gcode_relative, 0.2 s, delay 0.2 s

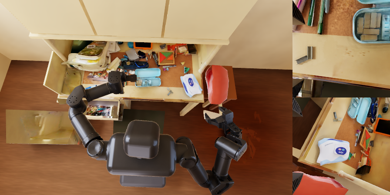R 275 -450 230, 74 28 -62, 43 -90 10, 94. L 480 183 59, 0 0 -100, -100 -7 0, 94. Camera 27 -21 1231, 30 1 -95, 3 -100 0

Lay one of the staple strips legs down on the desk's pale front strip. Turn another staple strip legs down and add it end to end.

T1 G91 G1 X23.1 Y-6.9 Z6.5 A-7.5 B2.3 C5.6 S94.4
